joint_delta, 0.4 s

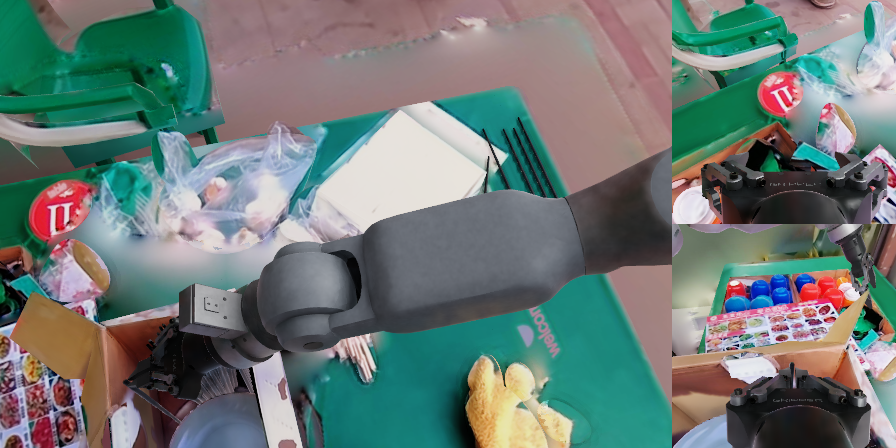R joints 35 85 -79 93 101 -24 -1, 402 300 272, 8 75 -66, 99 -12 -2, 6. L joints 5 -43 -11 -24 15 23 76, 666 567 158, 49 -31 -81, -50 -87 3, 102. Camera 163 106 1020, 46 -11 -88, -23 -97 0

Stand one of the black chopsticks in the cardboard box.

R488515490487498499509496
